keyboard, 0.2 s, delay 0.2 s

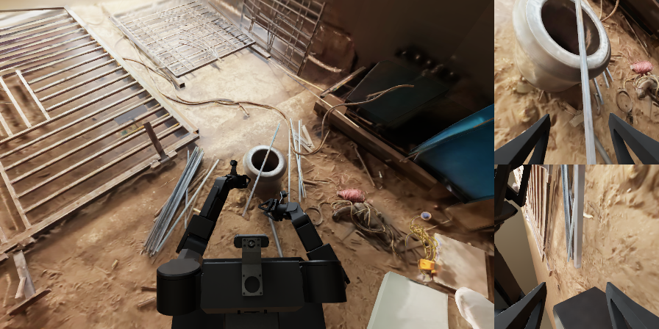R 97 1192 560, -84 48 26, 46 88 -14, 59. L 3 1174 720, 57 64 52, 82 -46 -34, 59. Camera 1457, 1 82 57, 100 -2 0

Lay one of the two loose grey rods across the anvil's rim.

R> a1
